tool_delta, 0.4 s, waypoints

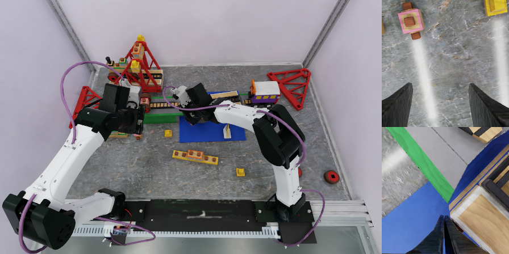R -45 792 488, -56 72 41, 63 4 78, 0. L -225 668 381, 10 82 57, 98 1 -19, 47. Camera 850, -3 87 49, 100 3 0

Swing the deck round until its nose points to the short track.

R524493463496502499500 L500500500500500500501
